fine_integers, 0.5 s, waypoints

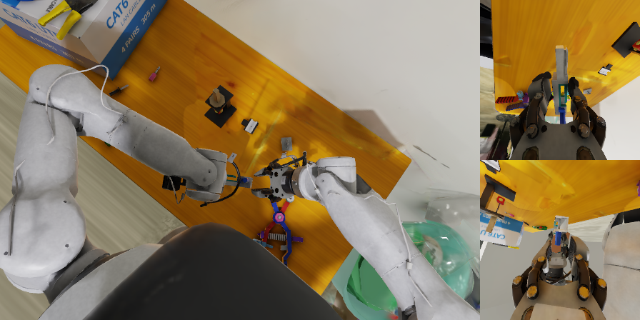R 336 82 177, -28 57 -77, -73 -65 -21, 34. L 276 188 131, 12 12 -99, 85 50 16, 30. Camera 182 20 1039, 19 16 -97, 63 -78 0
33581,8185,17680,-24041,9798,6981,3386,27635,18842,13070,15225,26814,2481,3025

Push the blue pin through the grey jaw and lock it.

33082,8947,18535,-23059,11255,7314,3354,27734,18750,13174,15217,26761,2505,1599
